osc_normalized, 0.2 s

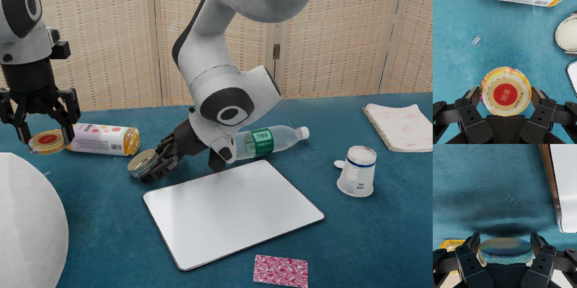R 569 132 16, 11 77 -63, -99 15 0, 68. L 503 302 142, -1 -2 -100, -14 -99 2, 70. Camera -158 51 522, 85 -8 -53, -9 -100 0

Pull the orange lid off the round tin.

[0.000, 0.000, 0.000, 0.000, 0.000, 0.000, 0.35, 0.000, 0.000, 0.000, 0.000, 0.000, 0.000, 0.29]
